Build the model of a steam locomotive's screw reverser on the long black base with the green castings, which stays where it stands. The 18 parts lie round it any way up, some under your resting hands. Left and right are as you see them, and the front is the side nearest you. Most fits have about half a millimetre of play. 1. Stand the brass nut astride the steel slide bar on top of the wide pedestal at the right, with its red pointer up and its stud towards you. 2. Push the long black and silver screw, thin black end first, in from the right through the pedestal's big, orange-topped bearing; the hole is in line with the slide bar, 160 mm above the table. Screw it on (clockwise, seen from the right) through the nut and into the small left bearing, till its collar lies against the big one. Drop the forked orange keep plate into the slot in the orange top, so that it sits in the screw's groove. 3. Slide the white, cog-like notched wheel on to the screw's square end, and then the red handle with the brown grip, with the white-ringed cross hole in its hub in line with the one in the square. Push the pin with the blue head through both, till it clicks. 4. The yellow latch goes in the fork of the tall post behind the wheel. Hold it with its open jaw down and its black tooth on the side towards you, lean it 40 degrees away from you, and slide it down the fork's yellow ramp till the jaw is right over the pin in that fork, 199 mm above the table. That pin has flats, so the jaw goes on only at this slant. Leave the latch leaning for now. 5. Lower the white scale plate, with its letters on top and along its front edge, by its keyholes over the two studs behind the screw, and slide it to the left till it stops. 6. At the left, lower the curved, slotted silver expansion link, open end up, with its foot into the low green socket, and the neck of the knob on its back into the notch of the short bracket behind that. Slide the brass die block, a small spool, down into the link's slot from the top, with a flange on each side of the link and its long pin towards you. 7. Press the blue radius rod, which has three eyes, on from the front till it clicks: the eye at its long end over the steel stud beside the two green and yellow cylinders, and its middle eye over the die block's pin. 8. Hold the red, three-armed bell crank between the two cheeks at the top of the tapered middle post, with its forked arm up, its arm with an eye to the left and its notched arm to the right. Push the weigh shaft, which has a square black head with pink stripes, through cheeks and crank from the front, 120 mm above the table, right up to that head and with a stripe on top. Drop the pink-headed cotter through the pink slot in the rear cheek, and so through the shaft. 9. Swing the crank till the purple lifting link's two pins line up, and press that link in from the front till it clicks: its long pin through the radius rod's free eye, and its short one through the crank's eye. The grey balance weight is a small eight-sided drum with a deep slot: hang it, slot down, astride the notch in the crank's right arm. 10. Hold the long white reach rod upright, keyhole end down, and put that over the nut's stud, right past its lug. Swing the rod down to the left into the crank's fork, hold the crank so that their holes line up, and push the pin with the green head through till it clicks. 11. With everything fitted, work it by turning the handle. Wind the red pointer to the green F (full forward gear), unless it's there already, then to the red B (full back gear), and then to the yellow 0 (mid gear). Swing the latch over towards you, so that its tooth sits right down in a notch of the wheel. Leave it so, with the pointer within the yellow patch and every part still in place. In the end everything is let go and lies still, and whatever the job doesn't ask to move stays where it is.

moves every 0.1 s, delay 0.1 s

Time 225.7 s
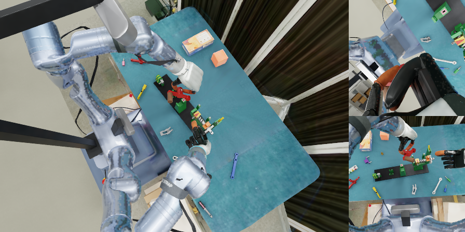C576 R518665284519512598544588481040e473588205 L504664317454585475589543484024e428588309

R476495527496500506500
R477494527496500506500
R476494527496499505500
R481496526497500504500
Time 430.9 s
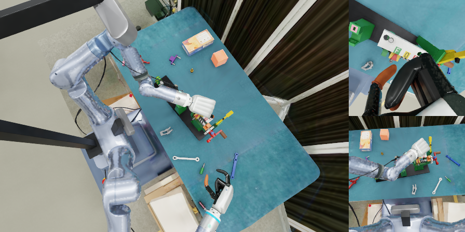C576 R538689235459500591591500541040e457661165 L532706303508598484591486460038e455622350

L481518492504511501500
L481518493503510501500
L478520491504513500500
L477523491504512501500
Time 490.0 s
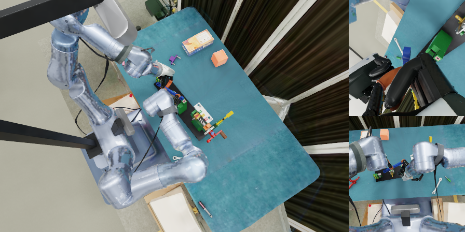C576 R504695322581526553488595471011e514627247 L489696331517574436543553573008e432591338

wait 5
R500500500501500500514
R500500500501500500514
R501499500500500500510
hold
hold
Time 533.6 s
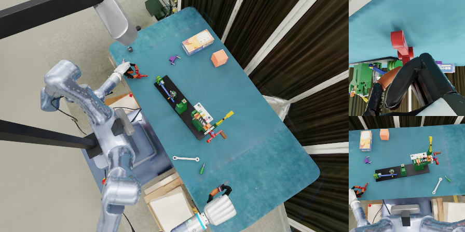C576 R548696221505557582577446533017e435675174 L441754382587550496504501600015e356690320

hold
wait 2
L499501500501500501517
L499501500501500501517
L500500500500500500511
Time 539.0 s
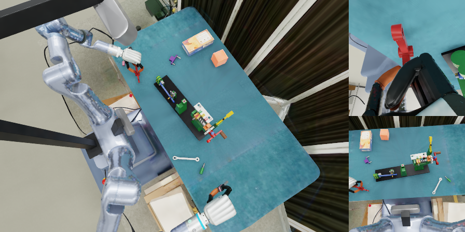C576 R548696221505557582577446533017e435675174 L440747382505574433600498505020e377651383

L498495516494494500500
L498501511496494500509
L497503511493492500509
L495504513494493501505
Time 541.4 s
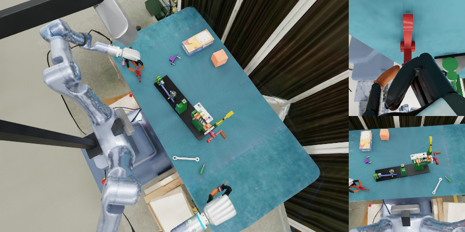C576 R548696221505557582577446533017e435675174 L440751385517562423598501522026e377657382

hold
hold
L500500499500500500492
L500501499500500500492
L500501499500500500476
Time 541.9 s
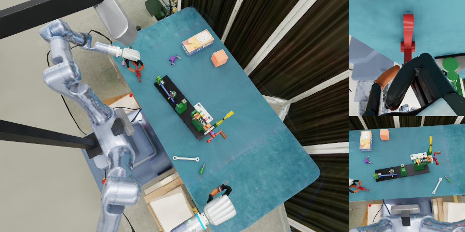C576 R548696221505557582577446533017e435675174 L440751385517562423598501522026e377657382

L500500500500500500479
L500500500500500500485
L500500500500500500485
L500500500500500500485
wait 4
L500488500
L500476501
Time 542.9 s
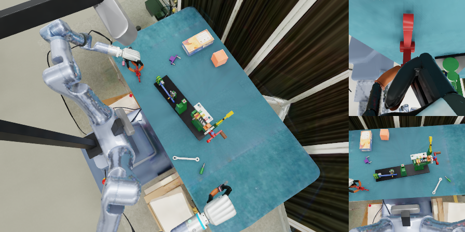C576 R548696221505557582577446533017e435675174 L440750384517562423598501522020e377656382

L500463510503496495490
L498455516504492491490
L497454518505489488490
L498455520507488487490
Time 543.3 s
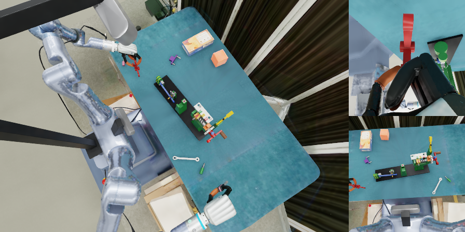C576 R548696221505557582577446533017e435675174 L440735388528563427595491529020e372647381

L498456520507487488490e485480490
L498455521508487489490e489479491
L498455520509487490490
L498455520509486491490
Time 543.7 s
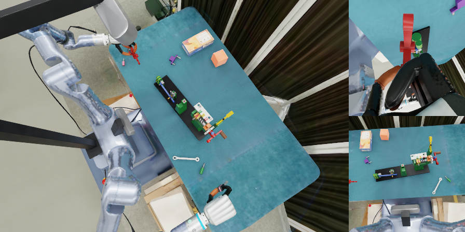C576 R548696221505557582577446533017e435675174 L439717396551564443585471543020e364639376

L498456519508486492490
L498458518509487493490
L499467514507490495490
L499475510504492497490e502485497
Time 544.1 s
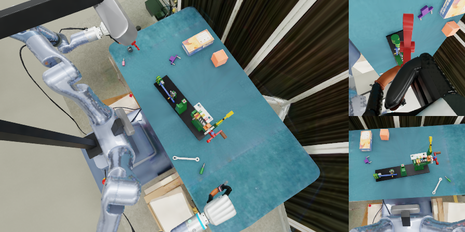C576 R548696221505557582577446533017e435675174 L439700404567564462572456553020e360631371

L500487505502496499490e504491500
L501496502
L500499500
hold
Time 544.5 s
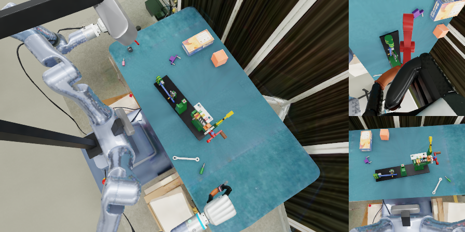C576 R548696221505557582577446533017e435675174 L439696406570564468568453556020e360627370

hold
L508490499
L516481499
L528470496
L535463494499501501490
L540460490497501502490
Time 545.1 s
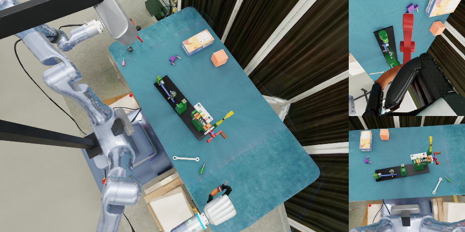C576 R548696221505557582577446533017e435675174 L447687405570564467568454556020e364619370

L541462488497501503490
L542465484497501504490
L542466482496501504490
L536473482497502504490
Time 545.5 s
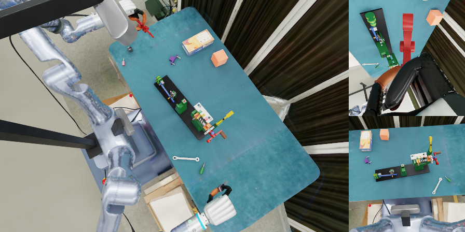C576 R548696221505557582577446533017e435675174 L464671399567564463570460558020e376603365

L530480484498501504490
L528483485497501503490
L519488489
L518490487498501502490
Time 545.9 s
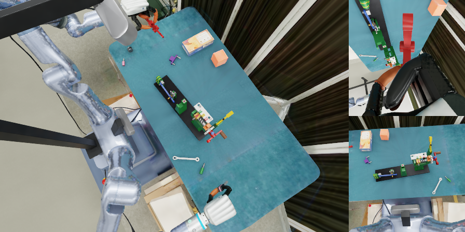C576 R548696221505557582577446533017e435675174 L476663393564565459573465559020e383593357

L523490483497500503490
L529487478497501503490
L519491486498501502490
L518495482497501501490
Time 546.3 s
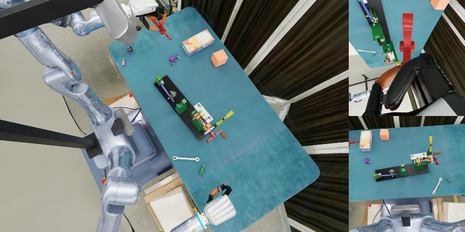C576 R548696221505557582577446533017e435675174 L485659387561566457575470559020e386590354

L522497479496500503490
L527495471494501502490
L518496480495501500490
L517501479494501500490
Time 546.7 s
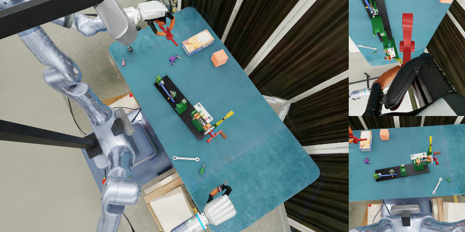C576 R548696221505557582577446533017e435675174 L493658379557568454577475559020e387592357

L519506475495500503490
L522507468493500502490
L515504479495500501490
L512509479496501501490
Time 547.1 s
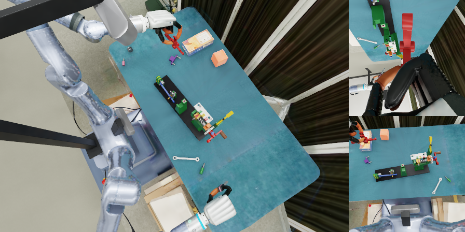C576 R548696221505557582577446533017e435675174 L500660369555567450578481560020e392596364

L512514476496500502490
L513518469495501503490e533511514
L509512479497501502490
L507514480498501502490
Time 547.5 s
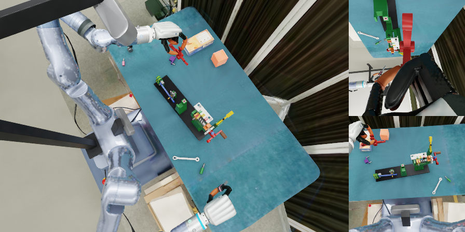C576 R548696221505557582577446533017e435675174 L505665360553566446578487561020e403600370

L508519476497501503490
L508523469496502503490
L505516480498501502490
L503518481498501502490
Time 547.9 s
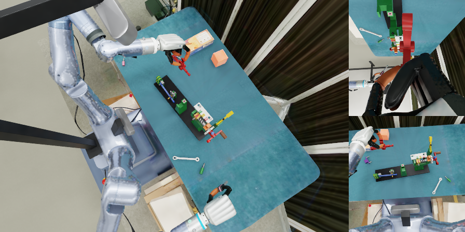C576 R548696221505557582577446533017e435675174 L508672351550565443579492560020e415605372

L504522478498500502490
L504526472497501503490
L503517481
L501518482
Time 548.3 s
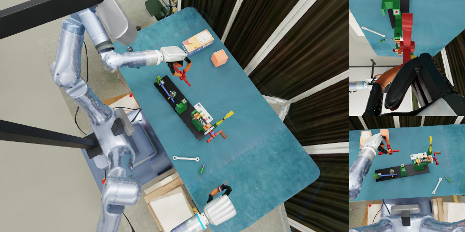C576 R548696221505557582577446533017e435675174 L509680342548565441580496560020e427612372

L501522479499501501490
L500528473498502502490
L500518482
L499519483
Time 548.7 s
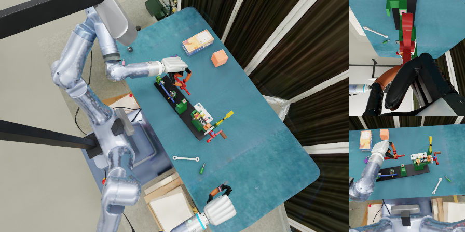C576 R548696221505557582577446533017e435675174 L510689334546564439580499560020e438619369

L498524481499501500490
L496531477
L498520485
L498520489
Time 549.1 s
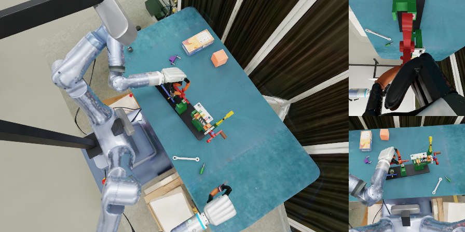C576 R548696221505557582577446533017e435675174 L509699327545564438580501559020e448629365

L499522492
L497523492
L499517494
L500514495
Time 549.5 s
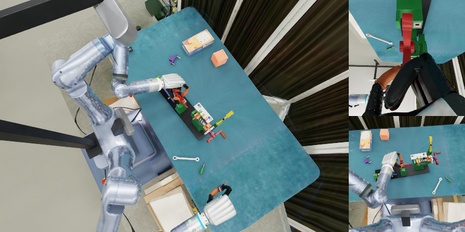C576 R548696221505557582577446533017e435675174 L508707324545564438581500559020e452637361

L500511497
L500509499
L500508500
L500508500
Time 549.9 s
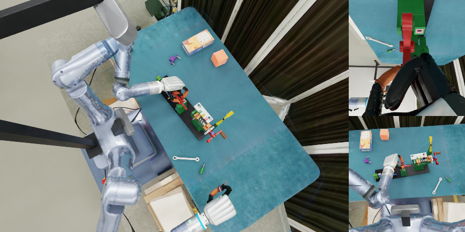C576 R548696221505557582577446533017e435675174 L508712323545564438581500559020e454641360

L501507499
L501507499
L500506499
L500503500
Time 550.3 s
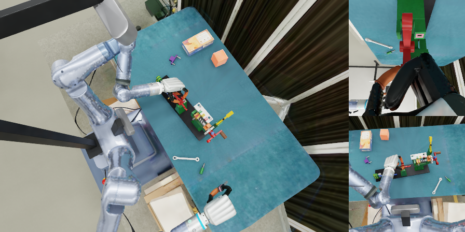C576 R548696221505557582577446533017e435675174 L508715323545564438581500559020e454643359

hold
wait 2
L502502499501499501490
L502505499
L501505498
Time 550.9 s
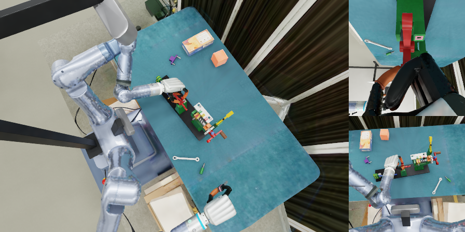C576 R548696221505557582577446533017e435675174 L508716323545565439580500560020e455644359

L500504499
L500503499
L500504499
L500504499
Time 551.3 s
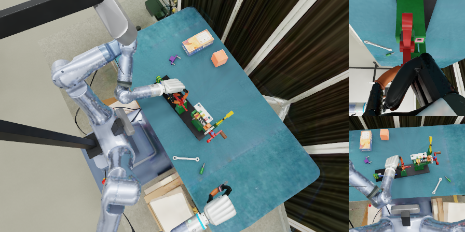C576 R548696221505557582577446533017e435675174 L508717323545565439580500560020e455645358

L499503499
L499504499
L500505500
L500507500
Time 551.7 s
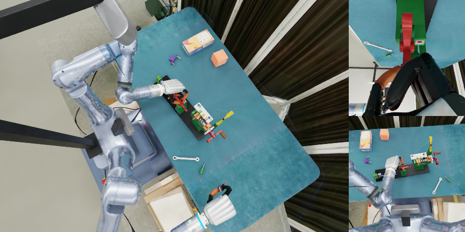C576 R548696221505557582577446533017e435675174 L508719323545565439580500560020e455647358

L500507499
L499507499
L499507499
Re500499499 L500504499e499507501
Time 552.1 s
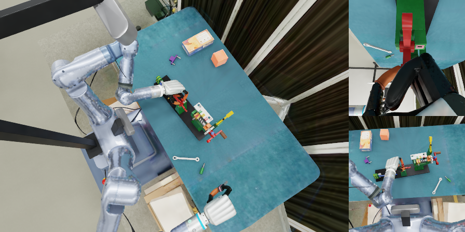C576 R548696221505557582577446533017e435675174 L508721323545565439580500560020e455649358

L500505499
Re500499499 L500503499e498508502
L499504499
L500502499
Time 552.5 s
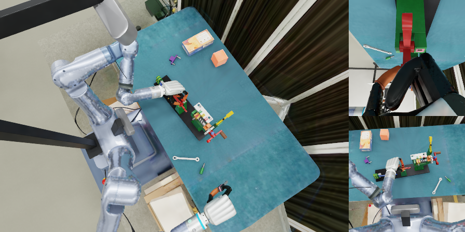C576 R548696221505557582577446533017e435675174 L508723323545565439580500560020e455651358

hold
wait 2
R493504508499499499490
R486508516498498498490
R481511524496495493490
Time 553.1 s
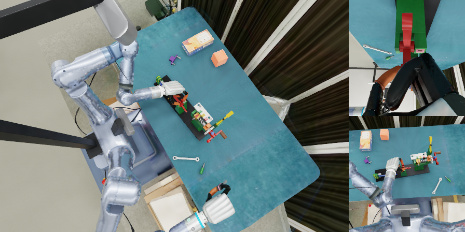C576 R546697223505558581577445534017e434676176 L508723323545565439580500560020e454652359

R479512526493492489490e488525524
R478511528493490488490
R479511526492490486490
R478512526493490487490
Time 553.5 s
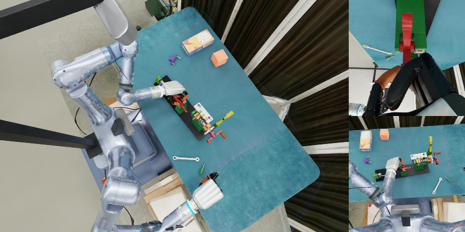C576 R538701233506566575562439549017e429684184 L508723323545565439580500560020e454652359

R477512527493490488490
R478513526492490488490
R478513526492490487490e499503504
R478512527493490487490e500500500
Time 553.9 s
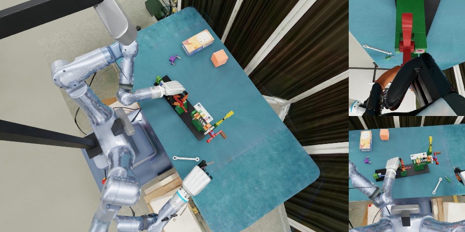C576 R529707244510574567541436565017e427690190 L508723323545565439580501560020e454652359

R477512527494489489490
R477512526493489488490
R477512527492489487490
R477512528492490488490e503499496
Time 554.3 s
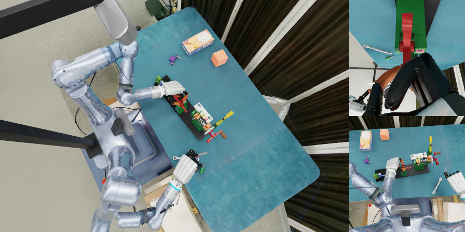C576 R520712254516579559518438577017e428690191 L508723323545565439580501560020e454652359

R478512528492490488490e505497492
R477512527493489488490
R477512527492489487490
R477513527492489488490
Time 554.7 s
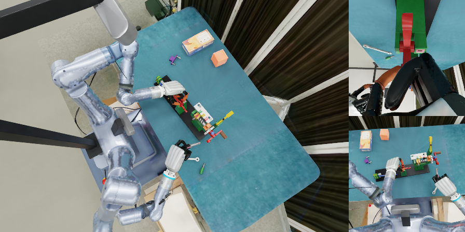C576 R511717265524582552496447585017e429691190 L508723323545565439580501560020e454652359

R477511528492489488490e508498492
R477511528492489487490e510497489
R477513527492490488490
R478513526492490487490
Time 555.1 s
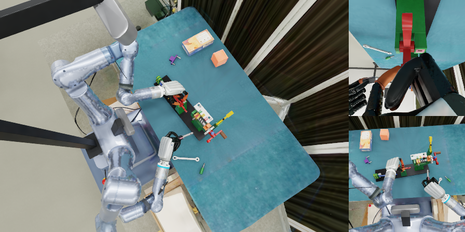C576 R503722276533583546474461588017e431691189 L508723323545565439580501560020e454652359

R478511527492490487490e511501495
R478511527491490487490e514500492
R477513526491489487490
R478513526491489487490
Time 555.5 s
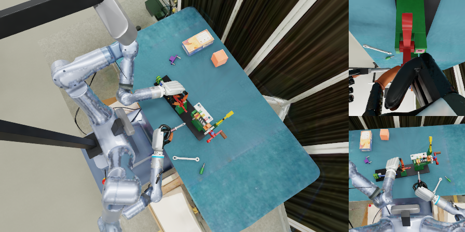C576 R494727287542581541455480587017e435691188 L508723323545565439580501560020e454652359

R478511527492490487490
R487505517496494492490
R490505515497496495490e514501496
R490507517497497495490e516502496
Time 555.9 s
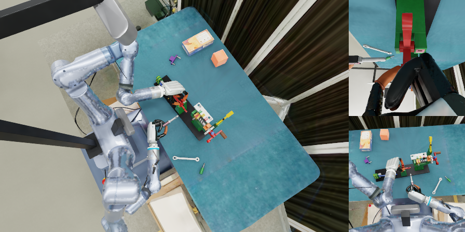C576 R487731295549578538444495583017e438693188 L508723323545565439580501560020e454652359

R487507517498497496490
R491506514498498497490
R493504511499498498490e511503500
R499502509e515502498
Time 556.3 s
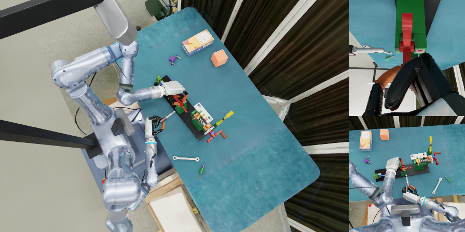C576 R483733301552577538441500581017e442695188 L508723323545565439580501560020e454652359

R502502507
R504501507
R503501507
R504501507e515502500
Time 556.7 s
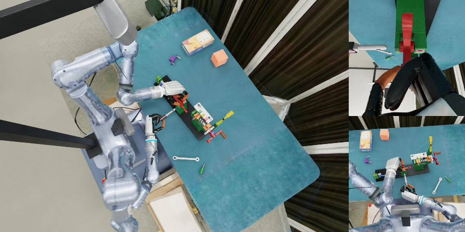C576 R483734304552577538441500580017e447696188 L508723323545565439580501560020e454652359

R505501506e517501499
R502502504
R500501502
hold
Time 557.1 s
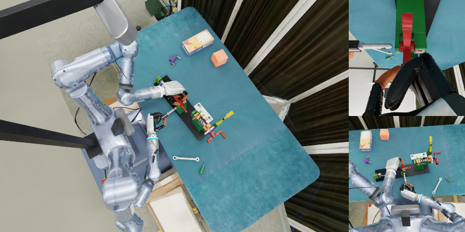C576 R485735306552576538441501581017e451696188 L508723323545565439580501560020e454652359

hold
hold
L499500500
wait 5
R501500500498499501490
R502500501497499502490
R502500500498499501490
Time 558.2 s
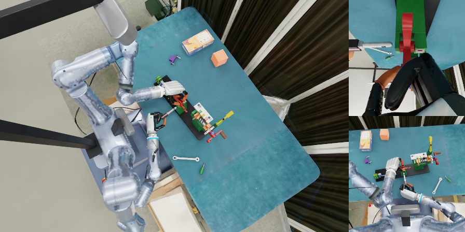C576 R485734307550578537440501580017e454696188 L508723323545565439580500560020e454652359

R502500500498500502490
R503500500e517496496
R503500501e514497498
R502502501
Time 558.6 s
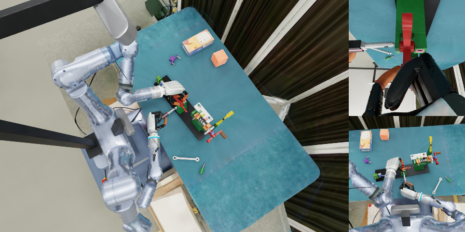C576 R486734307549580536440501580017e459695187 L508723323545565439580500560020e454652359

R502502501
R503502500
R503501501
R504501501
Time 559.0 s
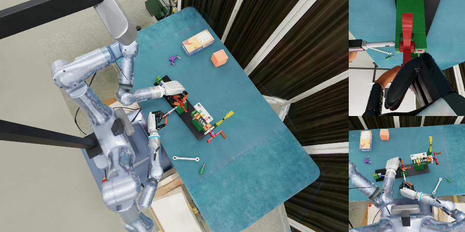C576 R486734308549580536440501580017e461695187 L508723323545565439580500560020e454652359

R505501502
R505501502e510499501
R500500500
R500500500
